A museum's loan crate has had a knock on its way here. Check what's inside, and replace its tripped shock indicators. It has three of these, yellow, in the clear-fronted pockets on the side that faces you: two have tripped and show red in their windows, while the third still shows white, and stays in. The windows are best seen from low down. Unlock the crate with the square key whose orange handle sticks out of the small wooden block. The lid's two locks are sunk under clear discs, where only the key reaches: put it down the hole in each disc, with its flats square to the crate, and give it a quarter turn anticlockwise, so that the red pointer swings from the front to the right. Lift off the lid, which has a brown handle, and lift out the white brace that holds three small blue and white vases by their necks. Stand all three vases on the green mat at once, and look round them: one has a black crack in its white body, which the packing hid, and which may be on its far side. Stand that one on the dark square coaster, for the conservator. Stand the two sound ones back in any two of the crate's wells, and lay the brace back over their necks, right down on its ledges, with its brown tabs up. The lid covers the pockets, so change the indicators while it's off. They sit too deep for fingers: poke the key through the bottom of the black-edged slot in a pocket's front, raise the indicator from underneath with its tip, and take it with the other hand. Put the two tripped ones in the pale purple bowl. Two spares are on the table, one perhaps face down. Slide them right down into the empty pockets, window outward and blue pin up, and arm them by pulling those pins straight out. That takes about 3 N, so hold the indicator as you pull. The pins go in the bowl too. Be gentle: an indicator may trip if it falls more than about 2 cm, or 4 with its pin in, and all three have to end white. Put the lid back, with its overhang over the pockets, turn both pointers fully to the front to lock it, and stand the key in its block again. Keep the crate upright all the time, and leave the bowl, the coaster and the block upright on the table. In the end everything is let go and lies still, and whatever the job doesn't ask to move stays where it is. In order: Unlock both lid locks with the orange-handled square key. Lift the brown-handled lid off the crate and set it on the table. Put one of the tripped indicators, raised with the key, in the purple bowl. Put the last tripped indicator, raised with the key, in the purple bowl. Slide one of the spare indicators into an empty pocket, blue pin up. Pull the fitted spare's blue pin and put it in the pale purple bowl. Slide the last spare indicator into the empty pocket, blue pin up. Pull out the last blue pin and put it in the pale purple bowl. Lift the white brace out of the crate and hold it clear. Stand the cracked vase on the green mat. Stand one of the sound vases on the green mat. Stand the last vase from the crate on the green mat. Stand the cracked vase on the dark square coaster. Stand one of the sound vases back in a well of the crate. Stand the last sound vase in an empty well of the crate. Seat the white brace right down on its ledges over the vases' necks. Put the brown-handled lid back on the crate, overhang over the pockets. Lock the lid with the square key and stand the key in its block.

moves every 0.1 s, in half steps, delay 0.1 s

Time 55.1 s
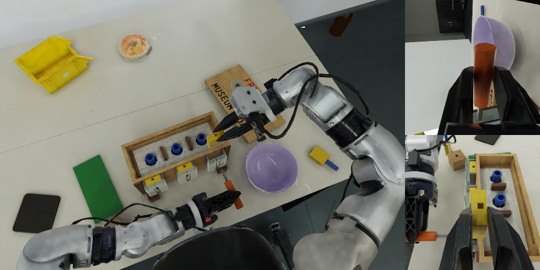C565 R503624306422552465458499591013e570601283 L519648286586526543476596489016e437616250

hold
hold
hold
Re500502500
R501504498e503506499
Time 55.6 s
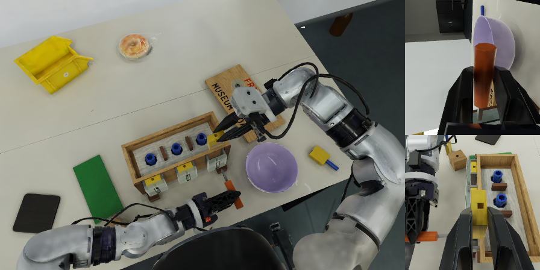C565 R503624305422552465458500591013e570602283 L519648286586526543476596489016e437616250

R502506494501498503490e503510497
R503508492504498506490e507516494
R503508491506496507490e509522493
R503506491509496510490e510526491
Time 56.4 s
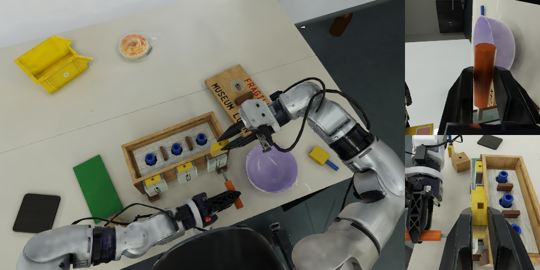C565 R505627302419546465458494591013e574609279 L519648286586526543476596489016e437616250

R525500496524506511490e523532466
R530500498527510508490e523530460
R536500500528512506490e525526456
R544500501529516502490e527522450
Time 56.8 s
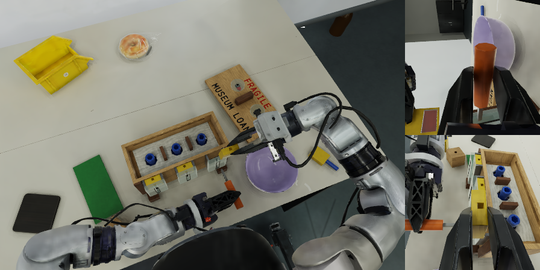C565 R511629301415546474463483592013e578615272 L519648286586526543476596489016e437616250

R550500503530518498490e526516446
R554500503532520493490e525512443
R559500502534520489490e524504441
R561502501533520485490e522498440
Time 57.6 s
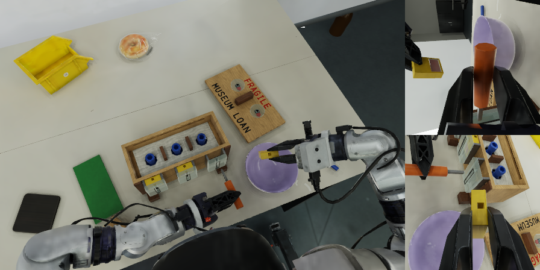C565 R533631301422561513481457588013e587615250 L519648286586526543476596489016e437616250

R555498495524514470490e509480452
R550500493519512471490e507480458
R545498493516510474490e505480463
R536498494513508477490e502482471
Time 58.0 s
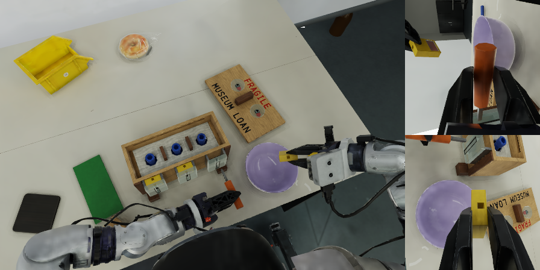C565 R542630300433570525480451585013e589612243 L519648286586526543476596489016e437616250

R530500494509506482490e502486477
R520502497504504489490e501490485
R513506498500504494490e501496492
R507508498
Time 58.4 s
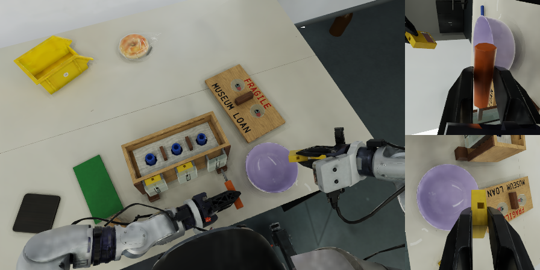C565 R546629300440574531478448582013e589610240 L519648286586526543476596489016e437616250

R508510496
R508510496
R507508498
R505506498
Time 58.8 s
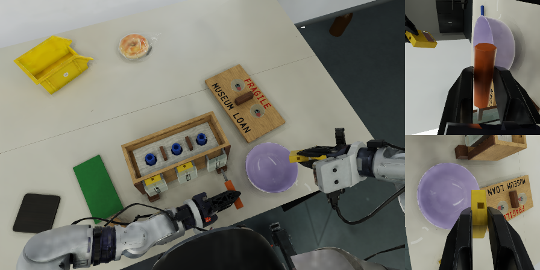C565 R546629300441574531478448582013e589610240 L519648286586526543476596489016e437616250

R503504499
hold
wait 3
R495508502 L492504497
R492516504 L483508494
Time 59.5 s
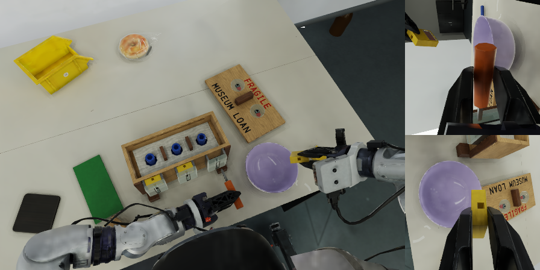C565 R546630300441575531478449583013e589610240 L518649286586526543476596489016e437616249

R479540510 L463518484
R469556516 L448528474
R462576518 L435536468
R460588517 L430538464
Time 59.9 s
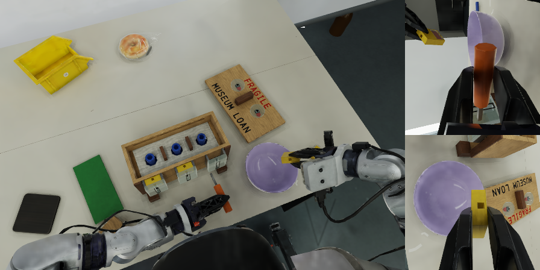C565 R543637302442575531479449583013e589611241 L511652284586526544476596490016e434615245

R468598512 L440534472
R478602507 L454526481
R489592500 L473516492
R493578495 L484510498
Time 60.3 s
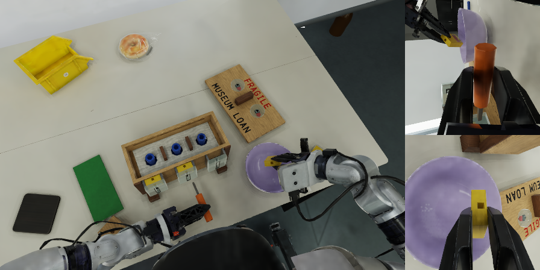C565 R538653305442575532479449583013e588614245 L502656280586526543476597491016e431613240

R496550494 L492506499
R495530496 L494504500
R494510498 L494504500
R494502500 L494504500
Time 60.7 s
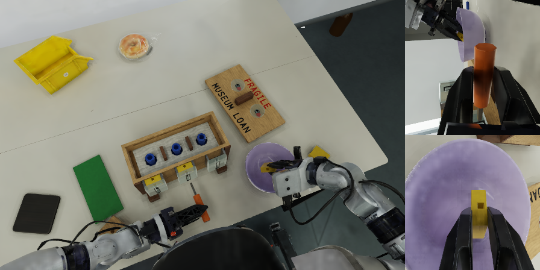C565 R539662304443576531479450584013e587616245 L501657280587526543476597490016e430613240

R494498500502496501517 L496502501
R494498500502496501517
R494496500502498501513
R493496502
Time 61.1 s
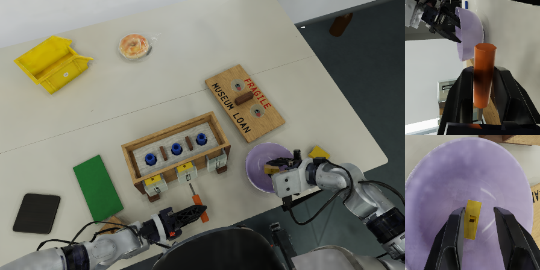C565 R538663304443576531478450584028e587617245 L500658280586526543476596490016e430613239

R494496500
hold
hold
hold
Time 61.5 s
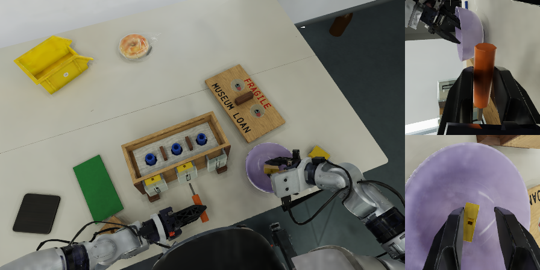C565 R538662304442576531478449583029e587617245 L500658280586526543476596490016e430613239

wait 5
R505496498
R508490496
R515470493
R521454490 L503500499
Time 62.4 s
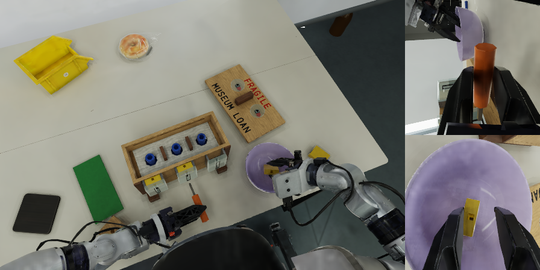C565 R539662303444577531478450584029e588616245 L500658280586526543476596490016e430613239

R508434490496496505500
R491420495492494510500 L503500499500502500490
R458422497482490515505
R434432499472488518505
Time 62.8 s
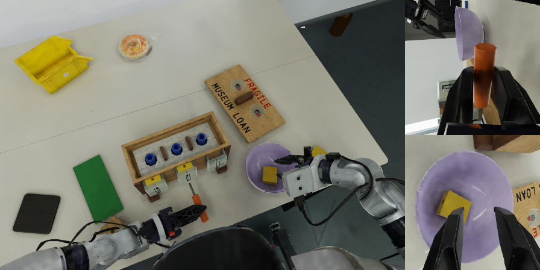C565 R539650301441577525475453585031e588610246 L500657280586526543476596490016e430613239

R417452499465488519500
R414470496459488519500
R427484497460492517500
R441490499463496514500
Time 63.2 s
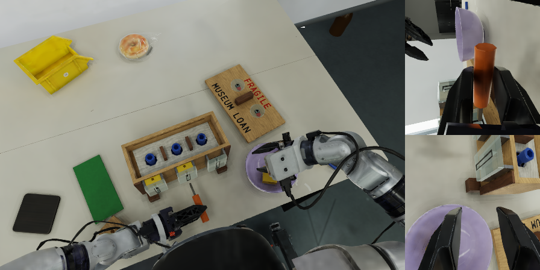C565 R524642301433574507469464588033e587605258 L500657280587526543476596490016e430613240

R448494498463496514500
R448496498464496512500
R438498494460492511500
R427496497456490509500
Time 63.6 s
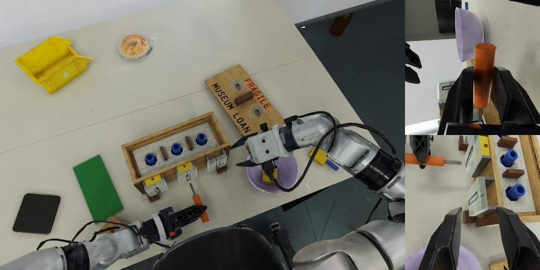C565 R512638302426566490466475591033e581605270 L500657280587526542476596490016e430613240

R423490500458488510500
R429490502459488508500
R447492504470492506500
R464492506479494505500
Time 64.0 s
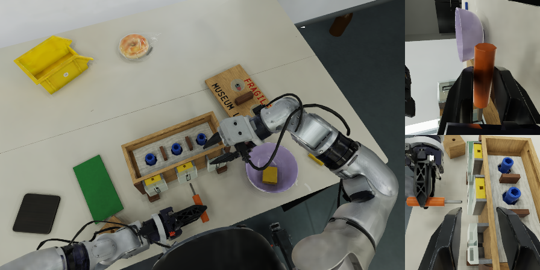C565 R497636301423556470460494591033e571614281 L500657280587526542476596490016e430613240

R483494505490498503500
R490492505
R497490503
R495488502
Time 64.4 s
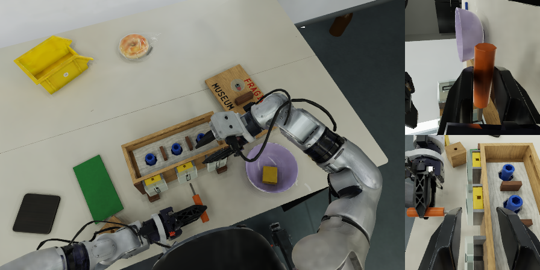C565 R495637301423553465459501591033e567615284 L500657280587526542476596490016e430613240

R495488502
R495488502
R497490503
R497494501
R497496501
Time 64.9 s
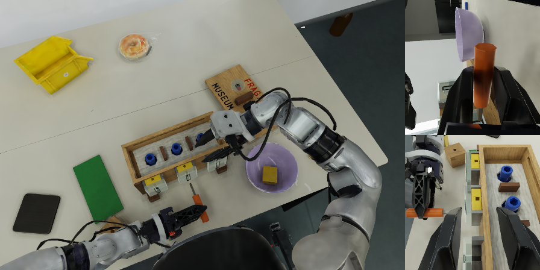C565 R494636301423553465459500591033e567615284 L500657280587526542476596490016e430613240

R498496499
R498496499
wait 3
L499500502
hold
L499500504
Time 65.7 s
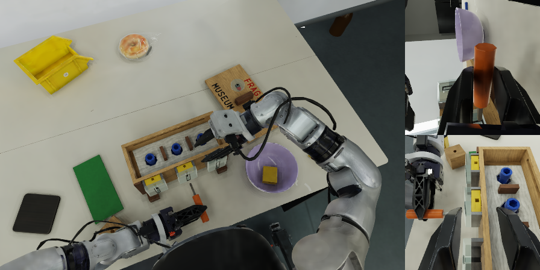C565 R494635301422552465459499591033e567615284 L500658280587526542475596490016e430613240

L498500506
L497500509
L496498511
L494496515
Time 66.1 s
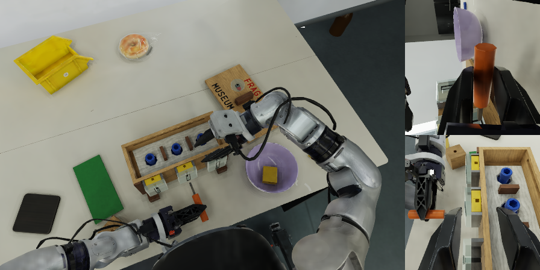C565 R494635301422552465459499591033e567615284 L500658280587527542475596490016e431613240

L494496515
L495496513
L497496509
L498496506
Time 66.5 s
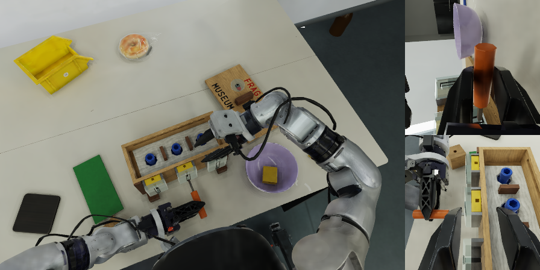C565 R494635301422552465459499591033e567615284 L499658282587527542475596490016e431612241

L499496504
L501496504
L499496504
L499498504
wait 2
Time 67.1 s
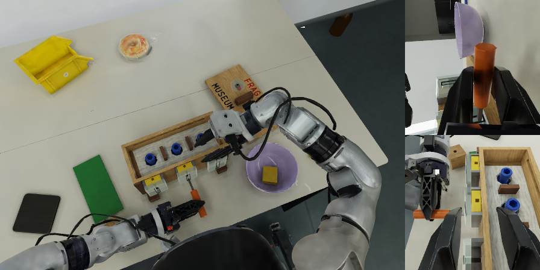C565 R494635301422552465459499591033e567615284 L499658282587526542475596490016e431612241

hold
hold
L499500504
L497500509
L494500515
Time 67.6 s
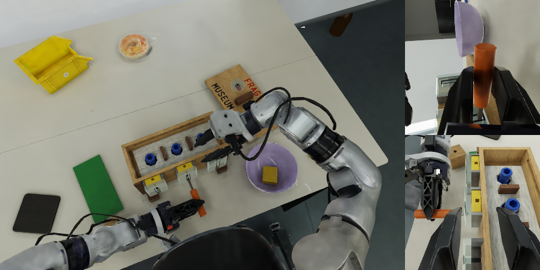C565 R494635301422552465459499591033e567615284 L499658283587526542475596490016e431612241

L493498519
L494494515
L497488509
L499478504
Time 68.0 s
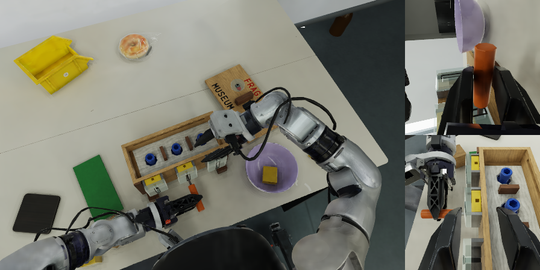C565 R494635301422552465459499591033e567615284 L498657286587526542475596490016e431611242

L499470502
L500466500
L503464499
L503470499
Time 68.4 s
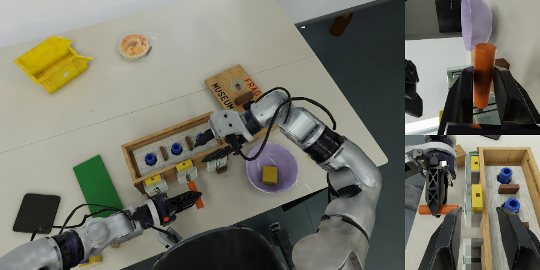C565 R494635301422552465459499591033e567615284 L497651286587526542475596490016e430608241

L503476499
L501488498
L500494500
hold
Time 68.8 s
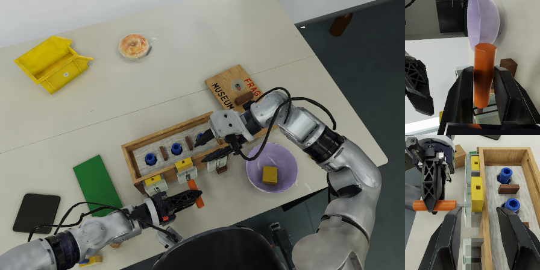C565 R494635301422552465459499591033e566615284 L498649286587526542476596490016e430606240

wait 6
R494504498
R489508496
R474520488
R465532485
R461536484
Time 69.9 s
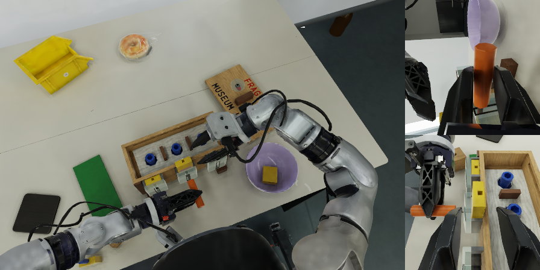C565 R491636299422551464458499591033e565616284 L498648286587526542475596490016e430606240

R465534485
R476524489
R488518493
R494512498
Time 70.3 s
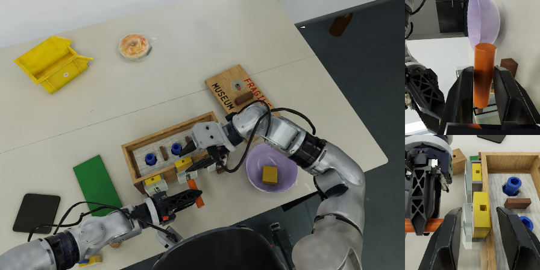C565 R485640297422551464458500591033e562619285 L498648286587526542475596490016e430606240

R496508499
R498506499499500497466
R498506499499500497466
R498506499499500497481
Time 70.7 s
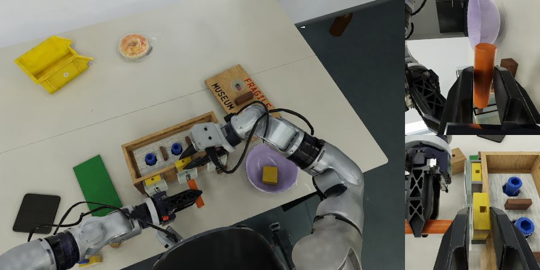C565 R485641297422551464458500591016e562620285 L498648286587526542475596490016e430606240

R501506498499500497487
R501506498499500497487
R500506500501500498487
R500504500
hold
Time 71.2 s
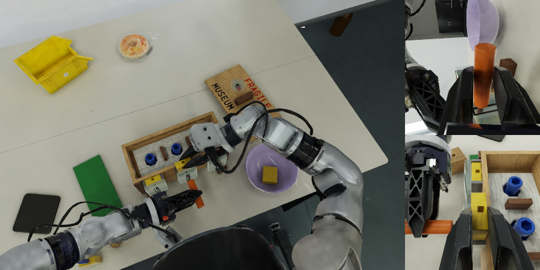C565 R485641297422552464458500591013e561620285 L498649286587527542475596490016e430606240

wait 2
L501500496
R500500500 L503500492
R500494500 L509500480
R500488500 L515500471
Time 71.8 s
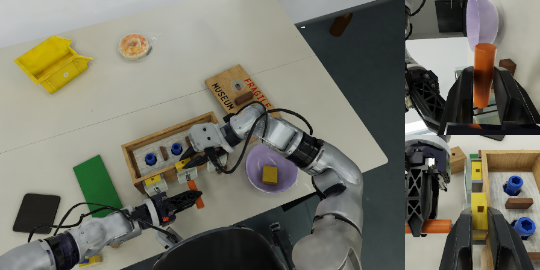C565 R485641297423552464458500591013e561620285 L498649286586527543475596489016e430606240

R500476500 L518500464
R500466500 L516504463
R501460503 L512508468
R502458501 L508508477
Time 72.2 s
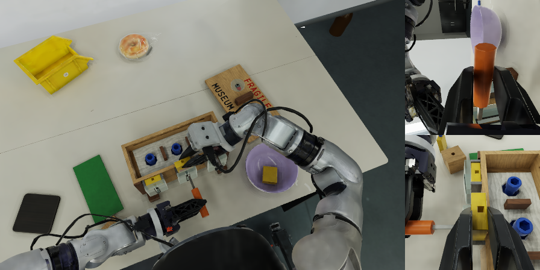C565 R485639297424554465459501591013e561618286 L500647281587524543477597491016e429607237

R502466501 L503510486
R502470501 L502510490
R500478500 L501512492
R500482500 L501512492
